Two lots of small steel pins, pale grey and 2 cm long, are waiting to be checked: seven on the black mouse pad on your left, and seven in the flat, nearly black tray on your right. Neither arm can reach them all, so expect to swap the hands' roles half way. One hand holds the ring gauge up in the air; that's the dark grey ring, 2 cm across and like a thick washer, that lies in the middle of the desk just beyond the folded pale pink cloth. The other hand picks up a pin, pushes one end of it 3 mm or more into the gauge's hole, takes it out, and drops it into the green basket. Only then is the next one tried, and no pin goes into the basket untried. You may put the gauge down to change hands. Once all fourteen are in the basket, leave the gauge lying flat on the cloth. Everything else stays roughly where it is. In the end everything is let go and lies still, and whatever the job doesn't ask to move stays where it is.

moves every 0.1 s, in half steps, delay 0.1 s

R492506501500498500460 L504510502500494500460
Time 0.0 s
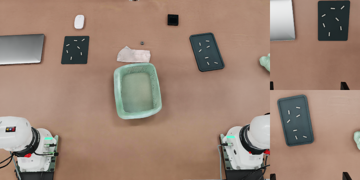C569 R642639403496600493600504501090e638589292 L383641402498599488600502500090e375589293

R482514503502494500460 L506520504502488500460
R458532507502490500460 L519552507504478500460
R435550511504488500470 L529578510506472500460
R405574515504484500487 L545616511506468500476
R383590517506484500493 L557642508506464498483
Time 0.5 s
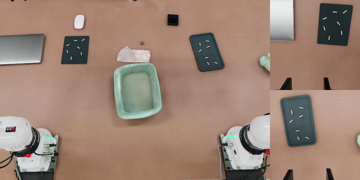C569 R637644404496600493600504506046e637589292 L385648404498599490600503509039e375589294

R365604516506484500500 L563660505506460498500
R357610517506484500500 L565670505506456500500
R355612517506484500500 L565672505508454499500
R357612519506484500500 L567674509508454499500
R359612523506484500500 L567674513508454499500
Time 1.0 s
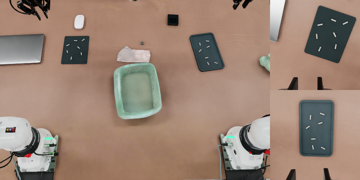C569 R611663407498600496598503520042e633590293 L395679407500600493594502534030e376590295

R359612525506482500500 L567674515506454500500
R362610526506482500500 L563670517506456502500
R362610528508480499500 L560668522506458502500
R364610530508480497500 L550646522504462504500
R364610532508480497500 L544626521504466506500
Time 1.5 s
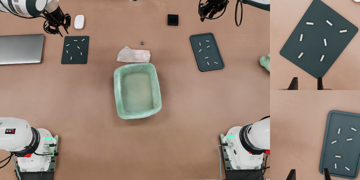C569 R583685411496600498594504534042e628593303 L407711409502600497581500559030e378593305

R362610534508480497500 L529588518504470506500
R360608539508480497500 L519558517506474506500
R357606543508482499500 L507526514504484504500
R355606545508482499500 L499504512504492504500
R353608547508482499500 L495494510504496504500
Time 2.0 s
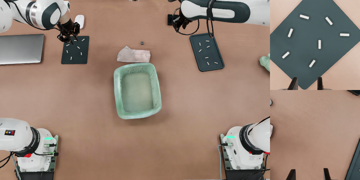C569 R557707413496600501588503547042e619601316 L413727410502600497570501572030e380598315

R351608547508482499500 L495492510504498504500
R351606549508484499500 L497492508504498504500
R351604549508486501500 L497492508504498504500
R369592548508488501500 L496494506
R385578547508490501500 L498494504
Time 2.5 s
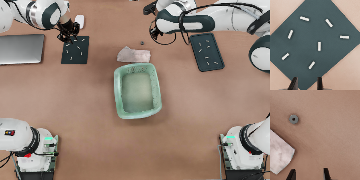C569 R531728417496600503581502559042e606616330 L413727411501600499569500573030e380598315

R417554542506492502500 L498494502
R441532539506492502500 L498496500
R466512533506496500500 L498496498
R484498525506498500500 L498498496
R493492519 L498498496
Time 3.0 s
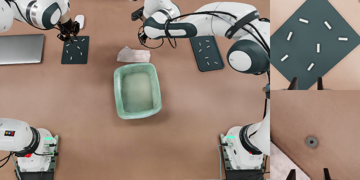C569 R517738420494600505578502563042e598629336 L413727412500600500569500573030e380598315

R497490514 L498498496
R499490512 L498498496
R499492512 L498498496
R499494510 L500500496
R498496506 L500500496
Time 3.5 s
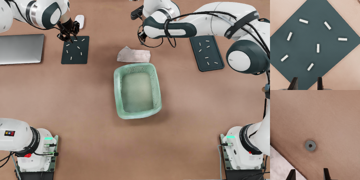C569 R517737422494600506577501563042e598630336 L413727412500600500569500573030e380598315

L500500496
L500502496
R500504498 L500502496
R500504498 L500500496
hold
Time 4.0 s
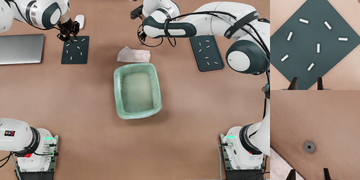C569 R517737423494600507577500564042e598630336 L412727412500600500569500573030e380598315

hold
hold
hold
hold
hold
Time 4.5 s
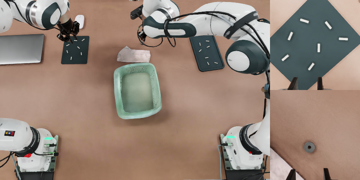C569 R517737423494600507577500563042e598631336 L412727412500600500569500573030e380598314

R494508504 L500510502
R491518509 L498520506
R479546518 L499550518
R470572526 L498578532
R472584526 L501614544500502500500
R476584526 L504642554
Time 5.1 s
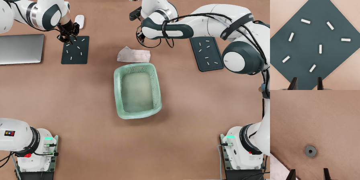C569 R515742424494600506577501563042e596635338 L411730411499600500569501572030e380599316

R484566521 L508642550
R487546519504498500500 L511630545
R491526517 L511602537
R493514515 L511574533502502498500
R495510512 L508552529
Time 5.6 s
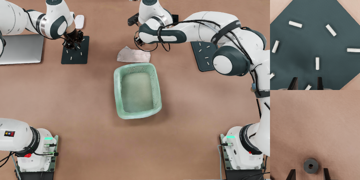C569 R513754425495600505577501563042e593645341 L411750414499600498570502572030e381608328

R497510510 L506538528
R497512510 L506534526
R497514510 L506534524
R495512510 L506536524
R495508510 L506538524
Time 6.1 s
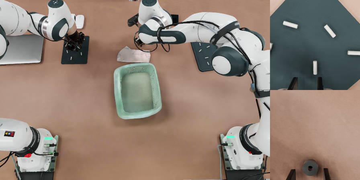C569 R513756425495600505577501563042e592647341 L411754415500600499570501571030e382610331

R495504510 L506540524
R495502510 L506540524
R495502510 L506536524
R495502510 L506532524
R497502508 L506528526
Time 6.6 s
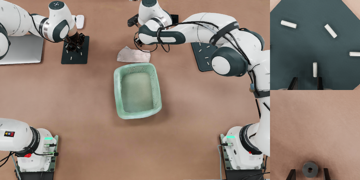C569 R512756426495600506577500563042e592647341 L411756415500600499570501571030e382612332

R498502504 L506524526
L506522522
L505518514
R500500500 L500500500
hold
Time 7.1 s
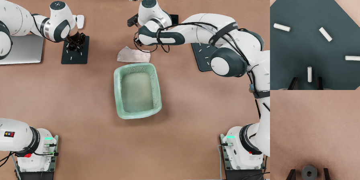C569 R512757427495600507577499564042e592647341 L412758417500600499570501571030e382613333

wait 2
R500506500
R500512500
R500512500500500500460
R498508500500500500460
R498504500500500500460
R502508500500500500475
R500508498500500500478
